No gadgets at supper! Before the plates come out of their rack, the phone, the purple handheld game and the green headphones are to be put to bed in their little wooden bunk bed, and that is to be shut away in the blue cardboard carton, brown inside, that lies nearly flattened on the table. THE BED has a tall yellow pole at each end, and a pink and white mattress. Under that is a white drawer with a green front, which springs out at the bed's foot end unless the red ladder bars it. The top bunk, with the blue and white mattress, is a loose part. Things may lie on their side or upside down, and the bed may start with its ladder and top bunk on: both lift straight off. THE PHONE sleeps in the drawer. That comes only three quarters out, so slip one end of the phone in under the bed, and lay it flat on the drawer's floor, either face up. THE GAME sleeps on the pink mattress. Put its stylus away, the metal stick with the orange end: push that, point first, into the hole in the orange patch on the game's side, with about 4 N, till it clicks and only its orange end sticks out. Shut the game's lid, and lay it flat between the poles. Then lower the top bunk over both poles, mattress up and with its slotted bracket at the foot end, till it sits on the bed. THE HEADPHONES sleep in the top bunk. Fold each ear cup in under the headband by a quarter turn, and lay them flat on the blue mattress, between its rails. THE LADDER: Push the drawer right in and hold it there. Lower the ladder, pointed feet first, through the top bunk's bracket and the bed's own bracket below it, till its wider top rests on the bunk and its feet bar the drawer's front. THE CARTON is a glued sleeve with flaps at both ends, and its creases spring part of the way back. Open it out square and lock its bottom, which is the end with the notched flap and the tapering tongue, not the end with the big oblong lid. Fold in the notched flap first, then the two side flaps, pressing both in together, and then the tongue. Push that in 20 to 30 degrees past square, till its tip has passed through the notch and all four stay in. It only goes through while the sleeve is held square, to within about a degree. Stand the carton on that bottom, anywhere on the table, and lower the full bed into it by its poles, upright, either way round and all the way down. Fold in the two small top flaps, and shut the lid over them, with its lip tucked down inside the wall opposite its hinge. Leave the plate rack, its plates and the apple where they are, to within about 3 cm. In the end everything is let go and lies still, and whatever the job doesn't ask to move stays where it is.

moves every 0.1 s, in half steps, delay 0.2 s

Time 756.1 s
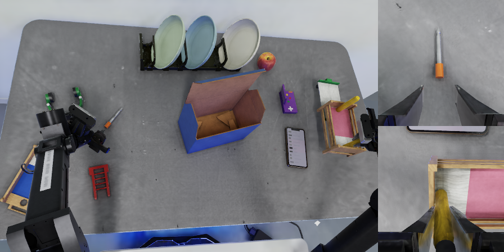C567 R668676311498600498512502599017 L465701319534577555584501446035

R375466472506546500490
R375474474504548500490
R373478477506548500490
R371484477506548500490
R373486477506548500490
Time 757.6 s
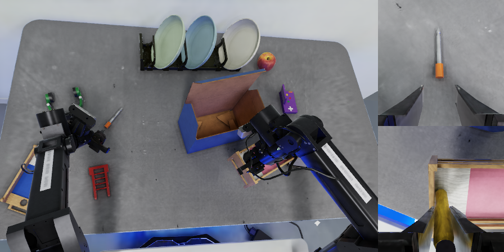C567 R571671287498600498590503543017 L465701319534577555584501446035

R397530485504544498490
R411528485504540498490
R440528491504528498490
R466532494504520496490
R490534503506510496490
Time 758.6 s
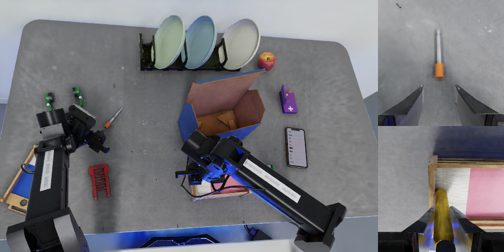C567 R544689280499600498599501510017 L465701319534577555584501446035

R501498510504500500510
R503496510
R504496508
R502496508
R502496506
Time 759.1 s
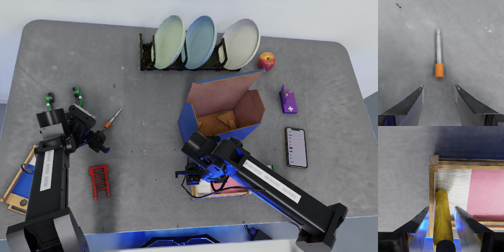C567 R544690281499600499599501510029 L465701319534577555584501446035

R502496506
R502498504
hold
hold
hold
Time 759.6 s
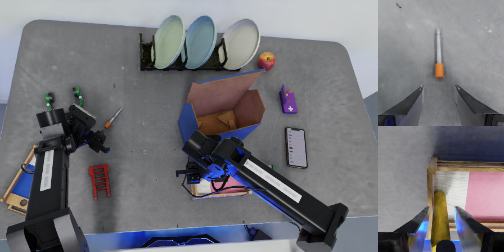C567 R544689281499600500599501510029 L465701319534577555584501446035

R500472500504500504500
R500446500508500508500
R500424500511500513500
R500420498511500513500
R516440503505500510500
R532460508500500508500
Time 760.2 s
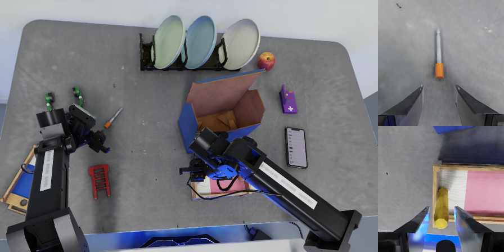C567 R544675282490599508599509510029 L465701319534577555584501446035

R569476526496502508500
R596480535491500510500
R616486546493502512506
R624496546493500514506
R624512548493500514513
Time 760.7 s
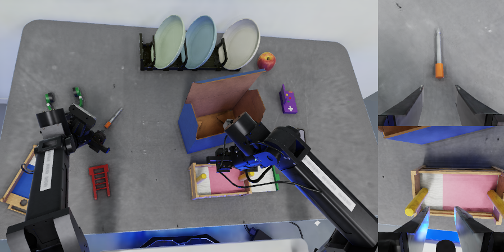C567 R563669290485599506599515506032 L465701319534577555584501446035

R619520552495502512511
R615530558495502510514
R613536562496502508510
R609546566494500506513
R607550570494498502509
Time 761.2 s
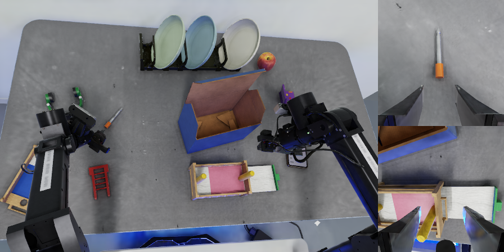C567 R595674304479598503598521499053 L465701319534577555584501446035

R600552575498498500515
R598552577500496496511
R592558589504494492509
R585562594509492488500
R575562600515492485500
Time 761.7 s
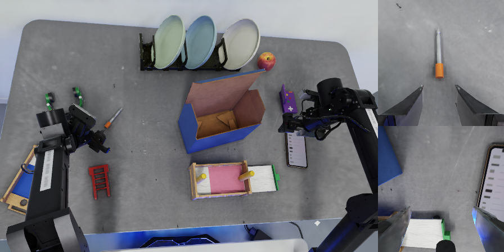C567 R624688326484599503599517498074 L465701319534577555584501446035

R567558604521492483500
R553550591523492485500
R544542578523494487500
R529528558516496491500
R520520543512498495500
